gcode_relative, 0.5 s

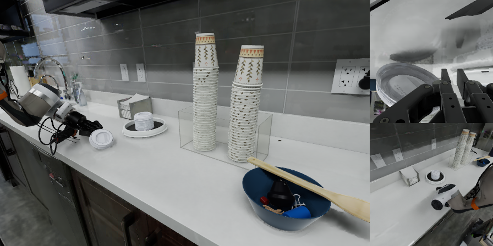R 545 214 28, 42 -73 -53, 86 52 -3, 15. Camera 130 -571 358, 75 57 -34, 59 -80 -5

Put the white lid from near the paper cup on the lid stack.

G91 G1 X-11.0 Y-14.8 Z32.6 A16.8 B9.2 C0.4 S83.7
